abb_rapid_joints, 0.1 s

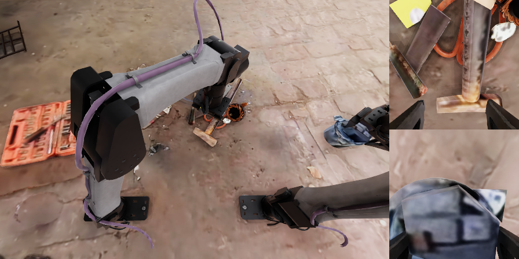R joints -54 107 84 -58 1 1, 224 -559 103, 8 -12 -99, -82 -57 1, 73. L joints -46 126 111 -74 -1 -14, 308 -57 101, 3 -1 -100, -52 -86 0, 54. Camera 60 -1 554, 38 0 -92, -1 -100 0
T_ROB_R: MoveAbsJ [-54.0,107.2,83.5,-58.0,0.5,1.3], vmax, fine, tool0;
T_ROB_R: g_MoveTo 72.6;
T_ROB_L: MoveAbsJ [-45.6,126.1,111.5,-73.6,-0.8,-14.1], vmax, fine, tool0;
T_ROB_L: g_MoveTo 53.8;

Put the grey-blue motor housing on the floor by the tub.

T_ROB_R: MoveAbsJ [-55.1,107.6,85.9,-55.2,1.1,2.6], vmax, fine, tool0;
T_ROB_R: g_MoveTo 31.4;
T_ROB_L: MoveAbsJ [-46.6,129.6,115.9,-75.9,-0.2,-15.6], vmax, fine, tool0;
T_ROB_L: g_MoveTo 54.7;
